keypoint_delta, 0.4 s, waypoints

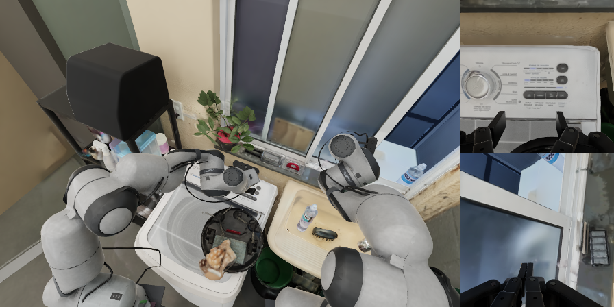R 534 722 621, 52 67 53, -19 70 -69, 3. L 92 959 557, 18 90 39, 91 0 -42, 64. Camera 1315, 3 78 63, 100 -3 0

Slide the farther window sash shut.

R527471582521490488519486498 L585545535495501499504501497
